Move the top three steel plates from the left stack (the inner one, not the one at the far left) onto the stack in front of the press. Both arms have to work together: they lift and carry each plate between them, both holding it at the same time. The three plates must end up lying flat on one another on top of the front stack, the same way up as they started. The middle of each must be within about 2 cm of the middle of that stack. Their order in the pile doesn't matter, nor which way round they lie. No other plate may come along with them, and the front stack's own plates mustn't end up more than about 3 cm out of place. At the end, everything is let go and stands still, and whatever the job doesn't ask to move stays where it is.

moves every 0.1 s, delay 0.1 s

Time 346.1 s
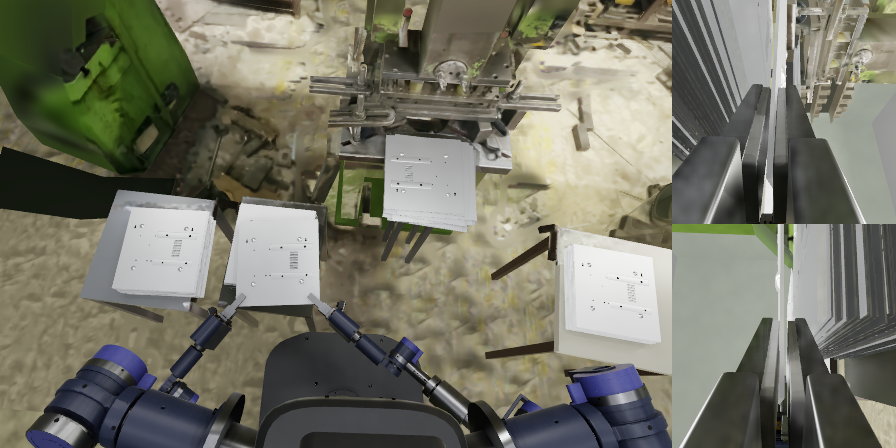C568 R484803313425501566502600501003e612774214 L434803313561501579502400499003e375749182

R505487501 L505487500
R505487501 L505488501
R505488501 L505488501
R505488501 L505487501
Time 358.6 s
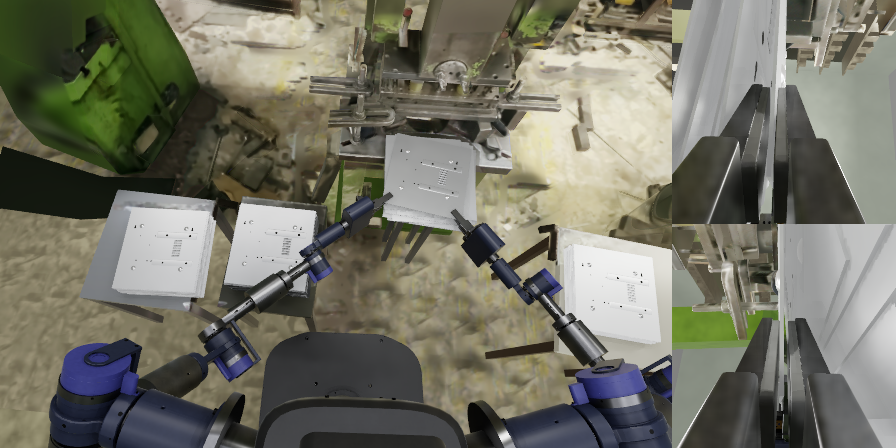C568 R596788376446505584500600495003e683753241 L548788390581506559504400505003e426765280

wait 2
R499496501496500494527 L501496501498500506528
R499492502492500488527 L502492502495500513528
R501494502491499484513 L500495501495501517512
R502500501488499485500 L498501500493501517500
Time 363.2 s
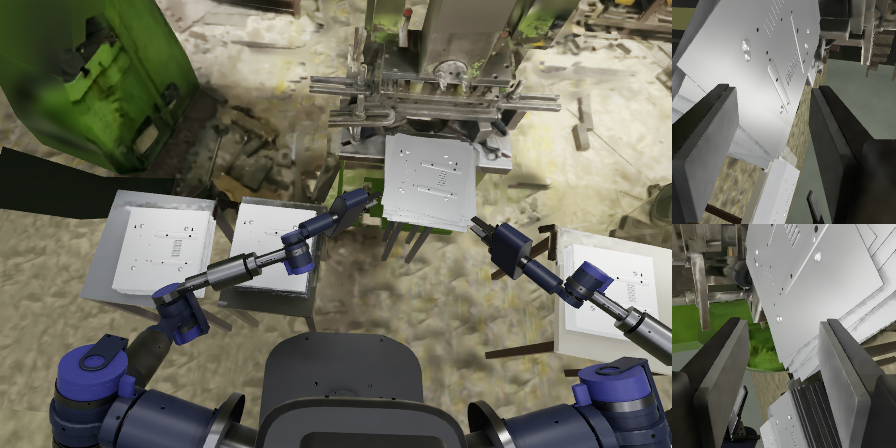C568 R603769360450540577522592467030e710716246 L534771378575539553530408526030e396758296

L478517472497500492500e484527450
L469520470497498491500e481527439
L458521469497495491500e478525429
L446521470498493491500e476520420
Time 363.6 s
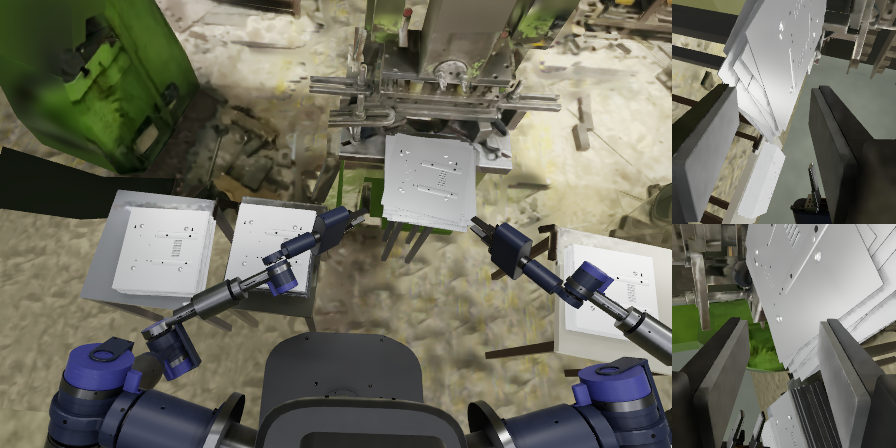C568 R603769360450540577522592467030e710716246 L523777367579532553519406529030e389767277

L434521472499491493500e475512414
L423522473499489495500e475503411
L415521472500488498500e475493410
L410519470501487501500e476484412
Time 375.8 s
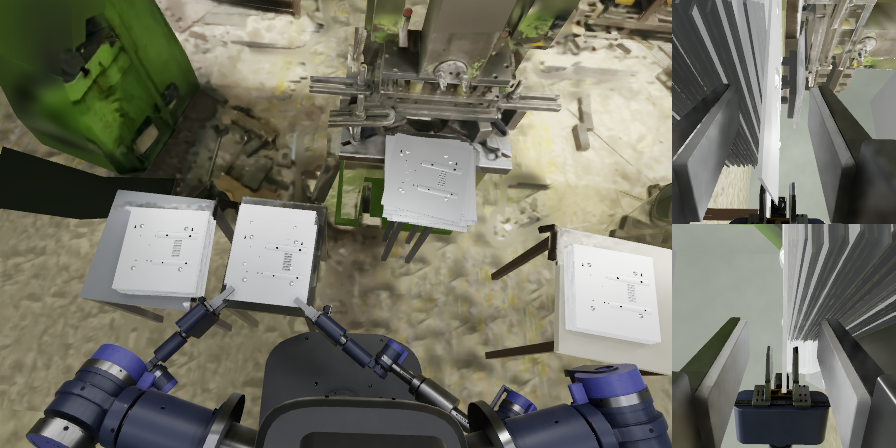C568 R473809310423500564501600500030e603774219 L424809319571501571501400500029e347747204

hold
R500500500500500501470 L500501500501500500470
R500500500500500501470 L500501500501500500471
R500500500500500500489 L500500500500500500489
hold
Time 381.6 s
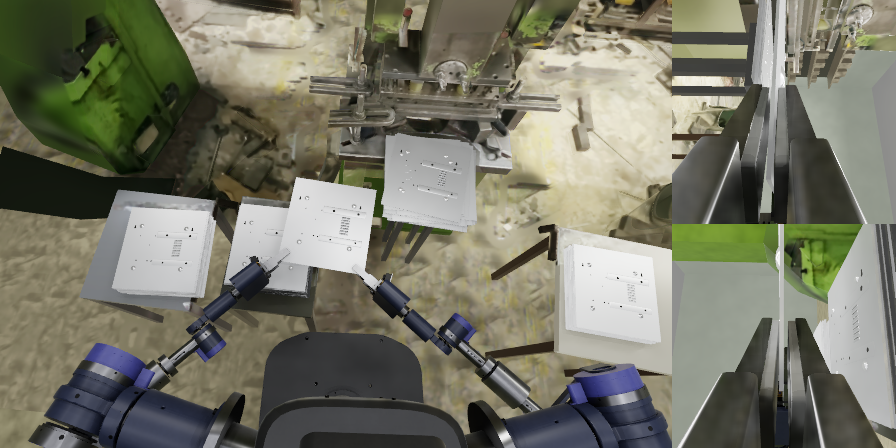C568 R518780330427501569502600500003e647772224 L470780342575501566502400500003e359761220

R512499506 L512499507500501500498
R512500506 L512499507
R512500506501501500497 L512500507
R512499506 L512500507
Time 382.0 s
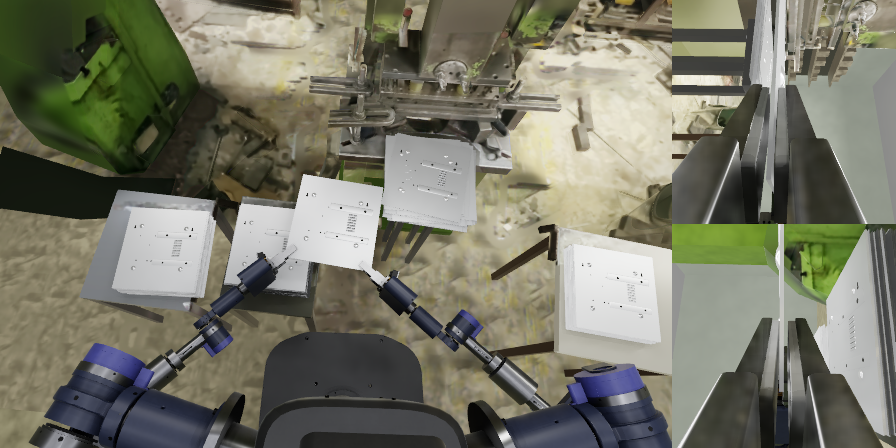C568 R523780332428501569502600500003e651771226 L475780344576501565502400499003e362764224

R512500506 L512500507
R512500507 L512500507
R511499506 L511499507
R511499506 L511499507
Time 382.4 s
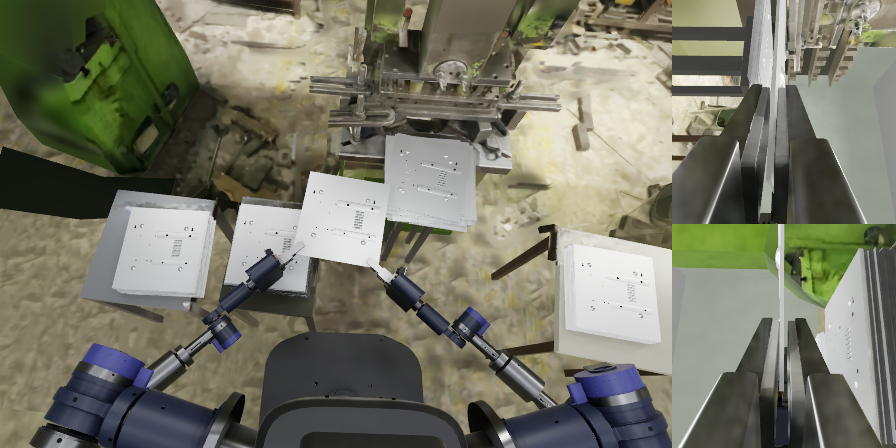C568 R528781335428501569502600500003e655769227 L480780347576502565502400500003e366766227

R512499507500501500497 L512500508500501500498
R512499507 L512500508
R512500506 L512499507
R512500506 L512500507
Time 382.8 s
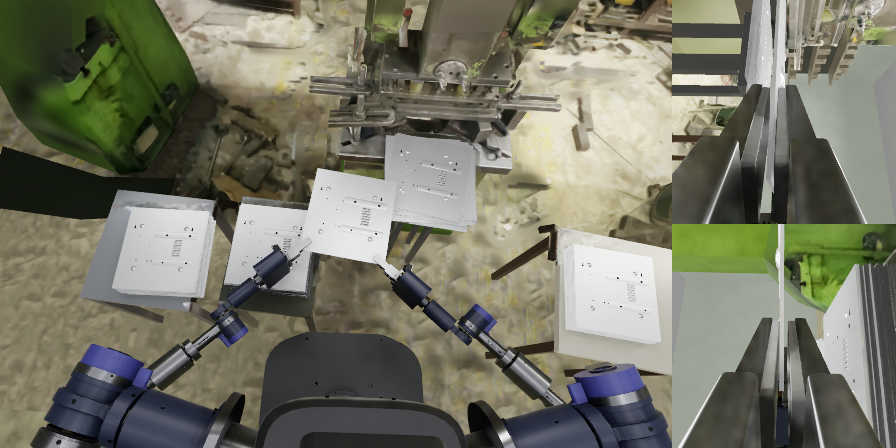C568 R533781337429501570502600500003e658768228 L485780350576502565502400500003e370768230

R512500506 L512500507
R512499506 L512499507
R511499506 L512499507
R511500507 L512500507500501500498
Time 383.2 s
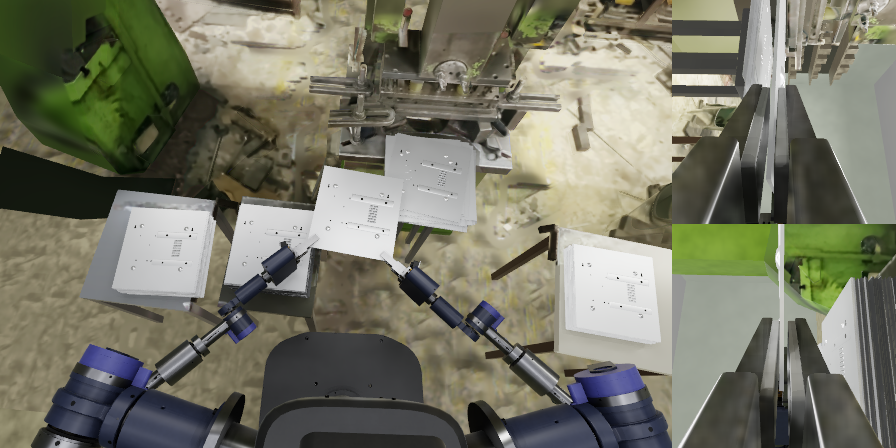C568 R538781340429501570502600500003e663766230 L490780352576502565502400500003e374770233

R512500507 L512500507
R512499506500501500497 L512499507
R512499506 L512500507
R512500506 L512500508
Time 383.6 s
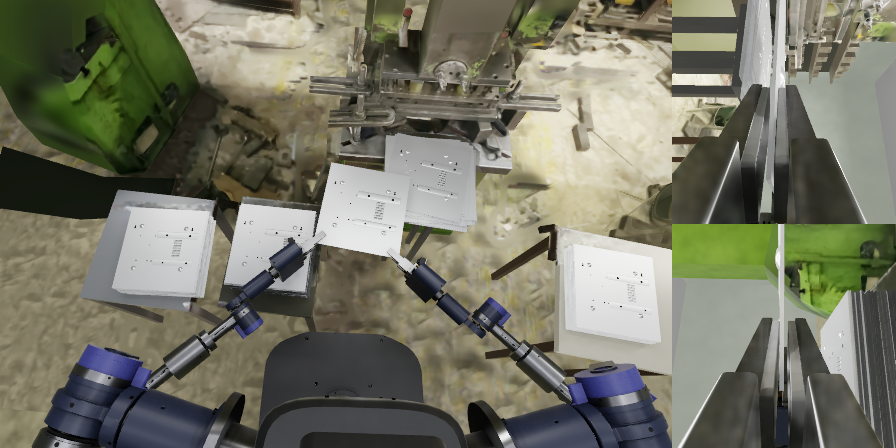C568 R544781342429501571502600500003e667764232 L496781355577502564502400500003e379772238

R512500506 L512500508
R512499507 L512499507500501500498
R511499506 L512499507
R511500506 L511500507
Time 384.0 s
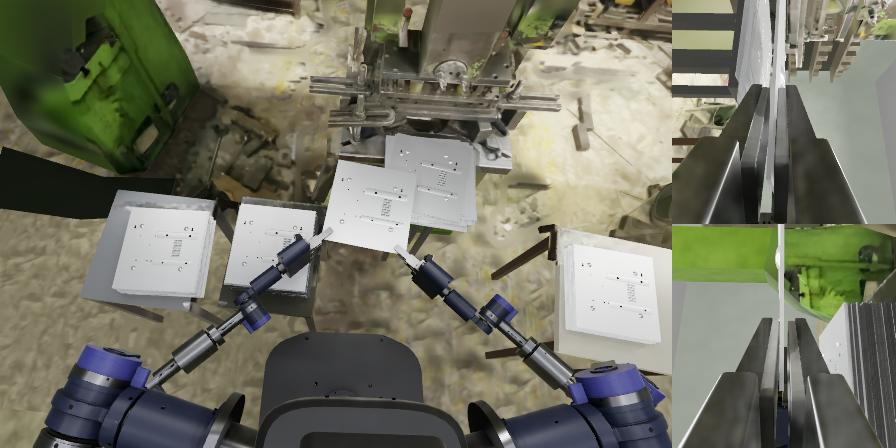C568 R548781345429501571502600500003e670762233 L501781358577502564502400500003e382773241

R512499506 L512500507
R512499506500501500497 L512500507
R512500506 L512500507
R512500506 L512499507
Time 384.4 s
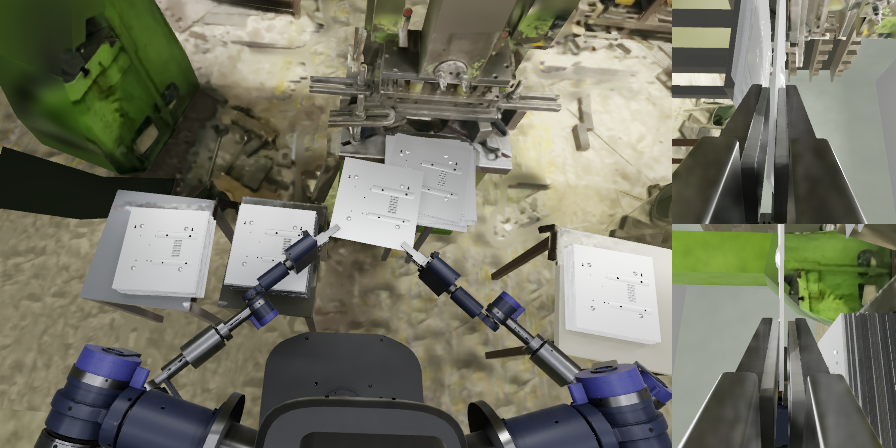C568 R554781347430501571502600500003e674760234 L506781361577502563502400500003e387774244

R512499507 L512499507499501500498
R512499507 L512500507
R511500506 L511500507
R511500506 L512500507
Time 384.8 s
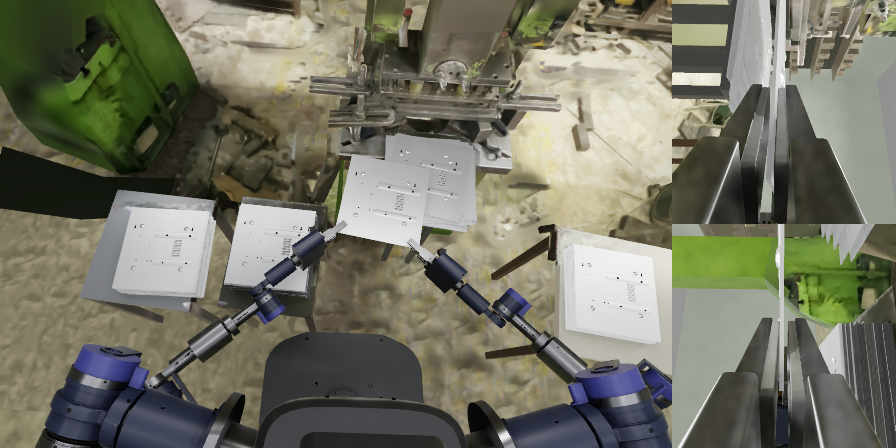C568 R559781350430501572501600499003e677758236 L511781363578502563503400500003e391774248

R512499506 L512499507
R512499506500501500497 L512499507
R512499506 L512500508
R512500506 L512500508
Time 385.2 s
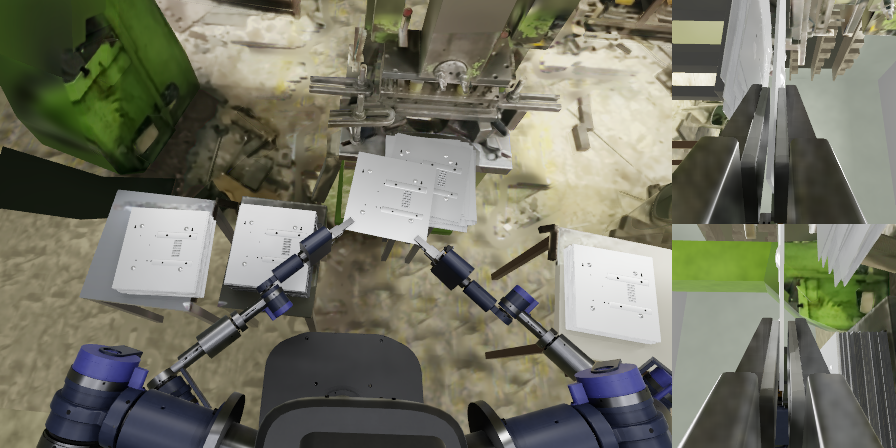C568 R565781352431502572501600499003e681755237 L517781366578502563503400501003e397774251

R512500507 L512500507
R512499507 L512499507
R511499506 L512499507500501500498
R511499506 L512500507
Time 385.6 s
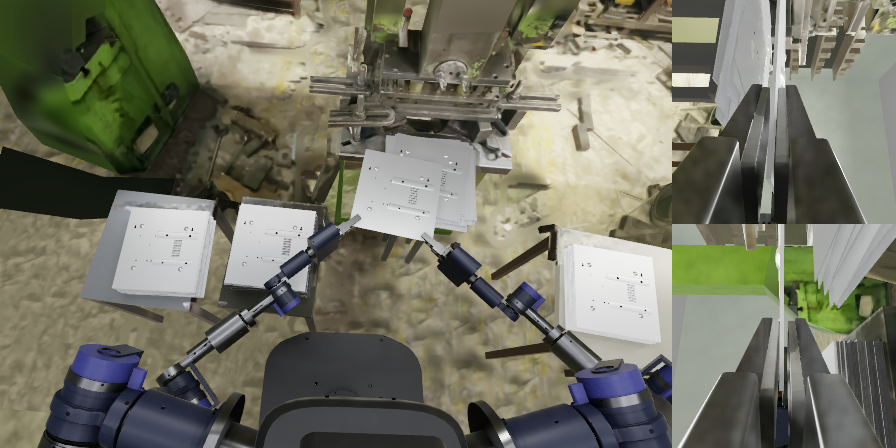C568 R569781355431502572501600499003e683753238 L522781369578503562503400501003e401774254

R512499506500501500497 L512500507
R512499506 L512499507
R511500506e508493506 L512499507
R511500507 L512499507
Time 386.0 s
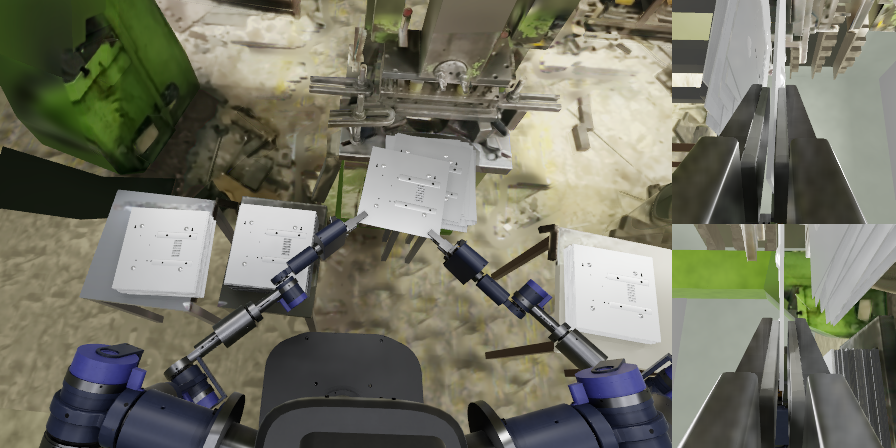C568 R575782357431502573501600499003e686750239 L528781372579503562503400501003e406774258

R512499507 L512500507500501500498
R512499506 L513500507
R511499506 L512499507
R511499506 L512499507
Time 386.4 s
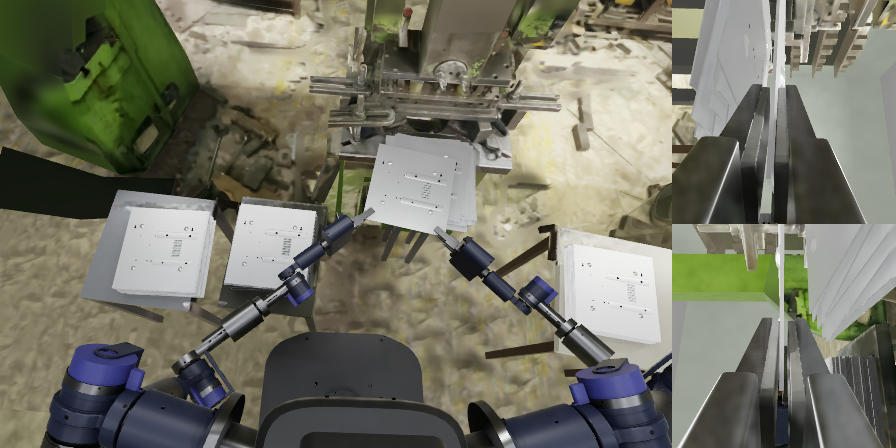C568 R580782360431502573501600499003e689748242 L533782375579503561503400501003e411773262

R511500507500501500497 L512500508
R512500508 L511500508
R512500507 L511500508
R511500507 L512500507500501500498
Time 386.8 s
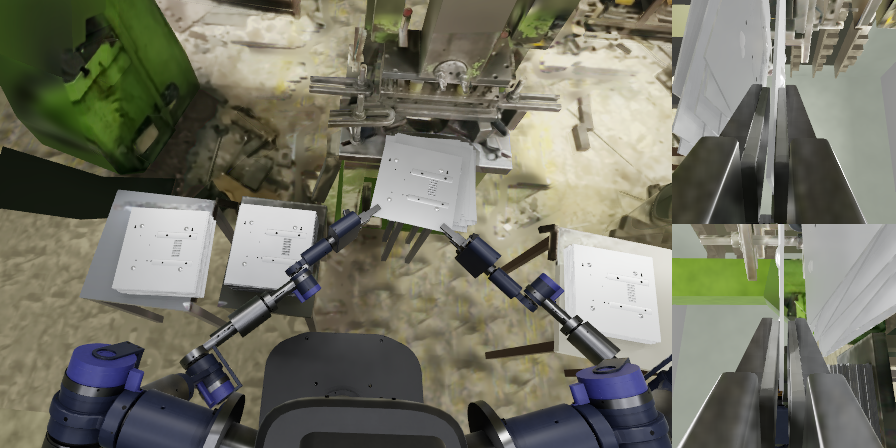C568 R585782363432502573501600499003e691746243 L538782378579503561503400501003e416771265

R511500507 L512500507
R511500507 L511500508
R508501508 L509501508499500500498
R506502509499501500497 L507502509
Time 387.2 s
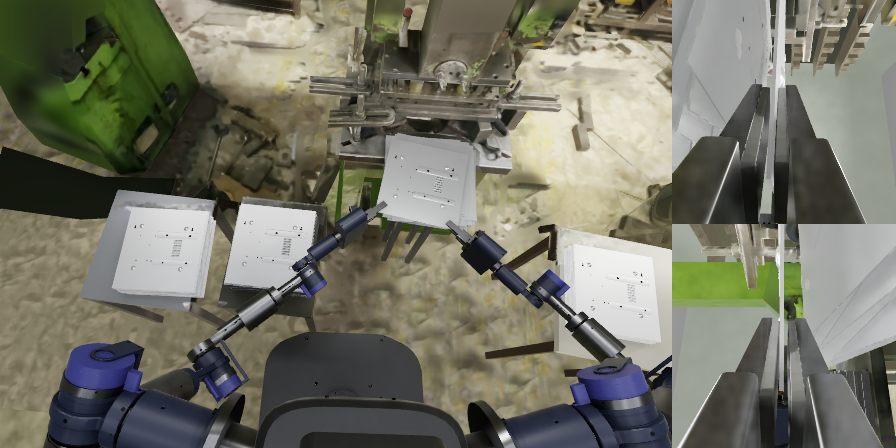C568 R590783366432502573501600498003e692744245 L543783381580503561503400501003e420770269

R505503508 L505503509
R505503507 L504503507
R504502507 L504502506499500500498
R503501507 L504502506
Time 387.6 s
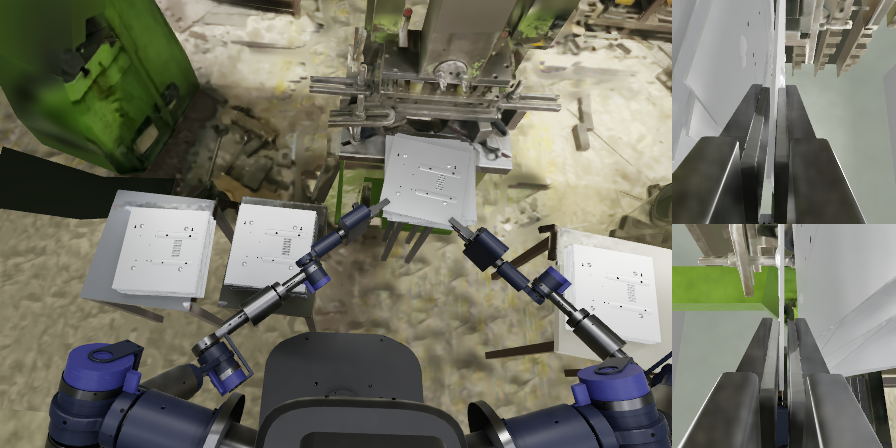C568 R592784369433503574501600497003e692744246 L545784384580504560503400502003e423768272

R503501505 L504502505
R502502505499500500498 L502502505
R501502505 L502502505
R501501505 L501502505499500500498
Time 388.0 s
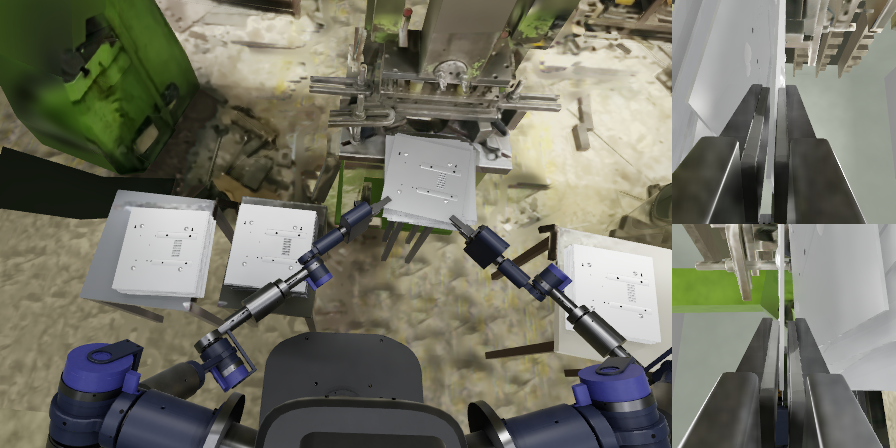C568 R593785371433504574501600496003e692743248 L546785386580504560503400503003e424767274

R501501504 L501501504e498498507
R501501504 L501501503
R501501503 L501502503
R501501503 L501502503
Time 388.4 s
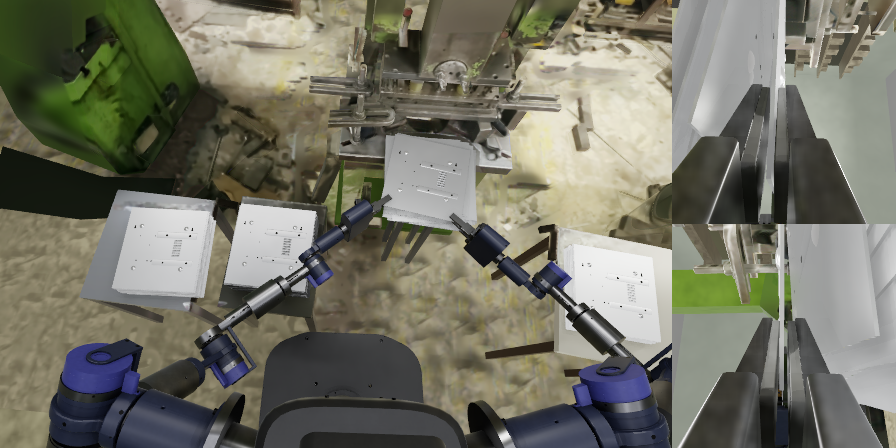C568 R593786372433504574501600496003e692743250 L546786387580505560503400503003e424767276

R501501503 L501501503
R501501503499500500498 L501501503
R501500502 L500501502499500500498
R500500502 L500500502
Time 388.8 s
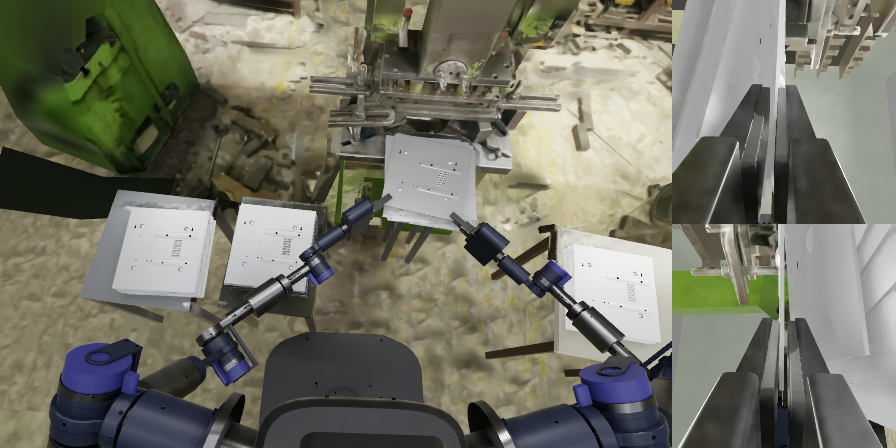C568 R594786373433504574501600495003e692743250 L547787388580505560503400504003e425766277

R500501502 L500501502
R501501502 L501501502
R501501502 L501501502
R501500502 L501501502
